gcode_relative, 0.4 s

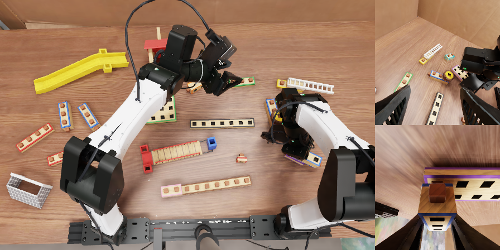R 214 -324 69, -25 -43 -87, 87 -49 0, 31. L 396 -93 253, 18 -89 -42, -91 -31 27, 65. Camera 27 32 872, 34 0 -94, -2 -100 -1

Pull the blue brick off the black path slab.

T1 G91 G1 X-2.2 Y0.3 Z-3.9 A0.0 B1.3 C0.0 S0.0
